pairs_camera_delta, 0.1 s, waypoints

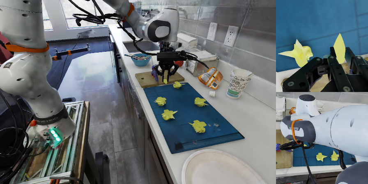R 158 -73 778, 5 84 53, -100 1 8, 24. Camera 451, -4 -83 -55

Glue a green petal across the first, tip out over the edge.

position x=+19 y=-5 z=+9 rotation rx=+2.0 ry=+10.8 rz=+8.2 grip=-24
